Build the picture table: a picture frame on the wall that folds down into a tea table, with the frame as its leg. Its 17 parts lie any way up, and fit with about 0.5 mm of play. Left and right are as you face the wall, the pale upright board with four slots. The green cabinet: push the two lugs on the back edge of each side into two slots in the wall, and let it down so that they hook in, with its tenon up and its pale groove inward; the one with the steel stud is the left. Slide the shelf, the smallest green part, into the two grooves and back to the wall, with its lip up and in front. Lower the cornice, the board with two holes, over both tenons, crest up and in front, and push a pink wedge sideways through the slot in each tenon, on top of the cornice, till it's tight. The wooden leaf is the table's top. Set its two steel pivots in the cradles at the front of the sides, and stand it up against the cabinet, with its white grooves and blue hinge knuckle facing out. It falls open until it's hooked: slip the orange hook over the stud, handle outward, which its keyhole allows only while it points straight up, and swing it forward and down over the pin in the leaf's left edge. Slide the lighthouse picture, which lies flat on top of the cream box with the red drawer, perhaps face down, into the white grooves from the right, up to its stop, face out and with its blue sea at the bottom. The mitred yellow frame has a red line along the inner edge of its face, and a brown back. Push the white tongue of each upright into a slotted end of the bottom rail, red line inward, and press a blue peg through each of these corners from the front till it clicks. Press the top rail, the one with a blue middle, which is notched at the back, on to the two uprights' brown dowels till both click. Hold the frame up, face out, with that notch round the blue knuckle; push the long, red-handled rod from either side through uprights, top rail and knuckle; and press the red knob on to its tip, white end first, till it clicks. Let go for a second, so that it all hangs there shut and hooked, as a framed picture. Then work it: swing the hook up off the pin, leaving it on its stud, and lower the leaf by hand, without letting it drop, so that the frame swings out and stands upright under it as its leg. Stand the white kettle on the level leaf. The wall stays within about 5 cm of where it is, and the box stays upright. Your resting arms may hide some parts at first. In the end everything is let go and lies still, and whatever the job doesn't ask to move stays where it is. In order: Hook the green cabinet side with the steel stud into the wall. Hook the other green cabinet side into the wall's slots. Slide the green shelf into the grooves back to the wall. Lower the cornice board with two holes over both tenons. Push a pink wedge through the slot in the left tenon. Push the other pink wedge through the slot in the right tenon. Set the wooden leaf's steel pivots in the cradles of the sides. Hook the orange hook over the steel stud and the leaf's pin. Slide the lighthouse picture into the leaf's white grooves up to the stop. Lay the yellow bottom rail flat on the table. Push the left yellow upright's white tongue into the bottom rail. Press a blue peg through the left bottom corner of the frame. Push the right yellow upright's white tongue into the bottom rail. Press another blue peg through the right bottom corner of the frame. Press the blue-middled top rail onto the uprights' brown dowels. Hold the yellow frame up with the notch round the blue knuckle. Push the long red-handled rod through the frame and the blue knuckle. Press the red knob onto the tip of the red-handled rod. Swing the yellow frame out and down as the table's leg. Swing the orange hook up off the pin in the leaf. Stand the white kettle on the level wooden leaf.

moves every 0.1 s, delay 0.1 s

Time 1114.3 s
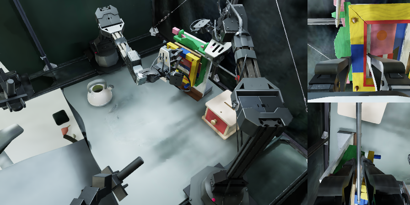C549 R559624404501598518432514428007 L528627430574503567502400501025

R512501479494503500494
R509500480495502501494
R509499480495502501494
R506496485
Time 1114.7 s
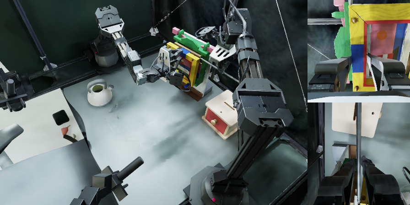C549 R564627398502600509429508430007 L528627430574503567502400501025

R504496487498501501494
R503495487499500501494
R504495487499501501494
R505496487499501500494
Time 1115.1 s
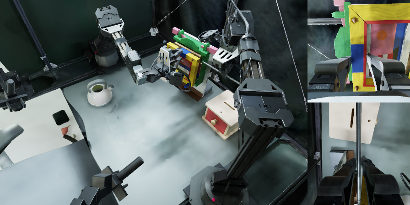C549 R565629396501600505429504430007 L528627430574503567502400501025

R503495488499501500494
R503495488499501500494
R502495489499501501494
R502493491
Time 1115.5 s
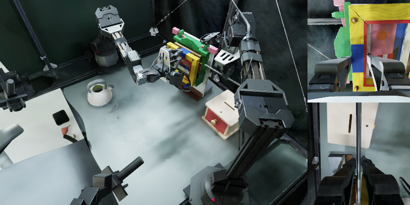C549 R567630394502600501428502431007 L528627430574503567502400501025

R500493493
R500493494
R498493495
R499492495
R499492495
R498492495
R499492495
R499492495
R499492496
R499492495
R499492495
R499492495
R499493495
R498492495
R495492498
R492492500
R489492501501499500494
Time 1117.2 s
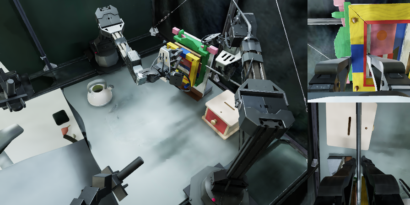C549 R567630393501600500427501431007 L528627430574503567502400501025

R488492503
R489492503
R490492504
R490492504
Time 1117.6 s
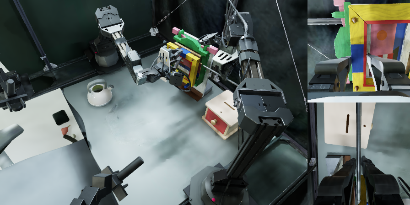C549 R565630394502600499428501431007 L528627430574503567502400501025

R489492504
R492491502
R494492501
R496491500
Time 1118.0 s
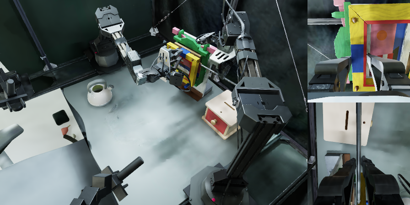C549 R563630395502600499428501431007 L528627430574503567502400501025

R496491500
R496492500
R496491499
R497492499
R496491499
R496491499
R496492499
R496491499
R496491500
R496491499
R496492499
R496492499
R496492499
R496492499
R495489499503498500494
R494486498504497500494
R494486499504498500494
R495487499504498500494
R495487498504499500494
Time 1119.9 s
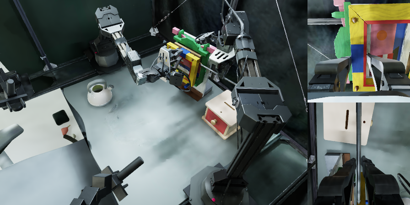C549 R562630396502600499429501430007 L528627430574503567502400501025

R496488498504499500494
R496488498503499500494
R496487498504499500494
R496488498504499501494
R496488498504499501494
R496488497504499500494
R496488497504499500494
R496488497503499500494
R496488497503499501494
R497488497503499501494
R496488498503499501494
R497488498504499500494
R497489498504499500494
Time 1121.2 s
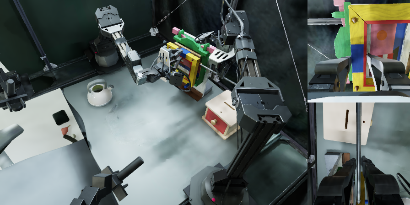C549 R562630396502600499429501430007 L528627430574503567502400501025

R497488498504499500494
R496489497503499500494
R497488497503499500494
R497488497503499500494
R497488498504499500494
R497488498504499500494
R496488498504499500494
R496488498504499500494
R496488498504499500494
R496488498504499501494
R496488498504499501494
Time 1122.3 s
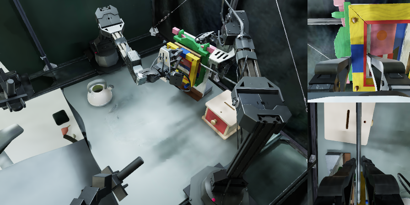C549 R562630396502600500429502430007 L528627430574503567502400501025

R496488497503499501494
R496488497503499500494
R496488498504499500494
R497488498504500500494
R496488498504499500494
R496488497503499501494
R496488498504499500494
R496488498504499501494
R496488498504499501494
R497487498504499500494
R497485498503499500494
R497485498504499500494
R497488498503499500494
R496489498503499501494
R497489498503499500494
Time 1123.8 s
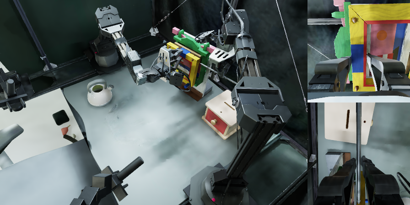C549 R562629396503600500429502430007 L528627430574503567502400501025

R496489499504499501494
R497489499504499500494
R496488499504499500494
R497488497503499500494
R496489498503499501494
R496489498503499501494
R496488498504499501494
R497489499504499500494
R497489498503499500494
R497489498503499500494
R497489498503499500494
R496489498503499500494
R496489498503499501494
R497489498503499501494
R497489498503499500494
R497489499504499500494
R497489499504499500494
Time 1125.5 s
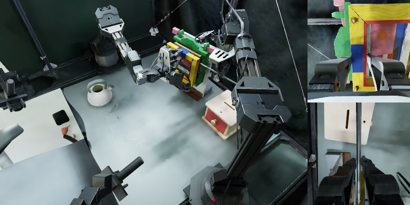C549 R562629396503600500429502430007 L528627430574503567502400501025

R496489498503499501494
R496489498503499501494
R496489498503499501494
R498489499504499500494
R497489499504499500494
R498491499503499500494
R497493499
R497495499502499500494
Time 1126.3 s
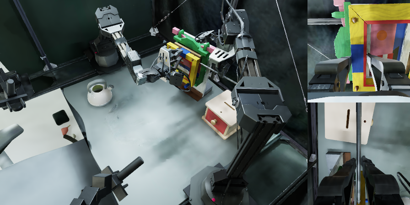C549 R562629396503600500429502430007 L528627430574503567502400501025

R498498499501499500494
R498497498
R497497498
R497496498
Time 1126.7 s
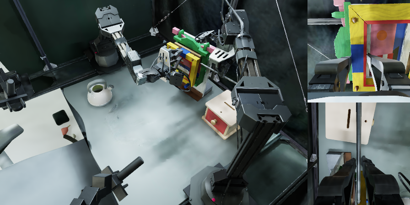C549 R563629396503600500429502430007 L528627430574503567502400501025

R497496497
R497496497
R497496497
R497496497
R497496497
R497496498
R497495498
R497495498
R498495498
R498495498
R498495498
R498495498
R498495498
R498495498
R498495498
R498495498
R498496498
R498496498
R498495498
R499496498
R499496498
R499496498
R498496499
R498496498
R498496498
R499496498
R498496498
R499496499
R499496498
R498495498
R497493498
R498493498
R498493499
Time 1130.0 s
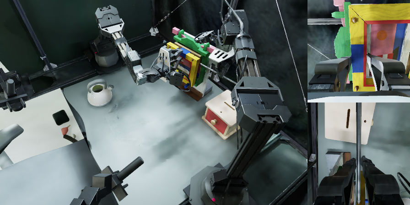C549 R562629396503600500429502429007 L528627430574503567502400501025

R499493500
R499493500
R499493500
R499493500
R498493500
R499493500
R499493500
R499493500
R499493500
R499493500
R499493500
R499493500
R499493500
R499493500
R499493500
R499493500
R499493500
R499494501
R499496500
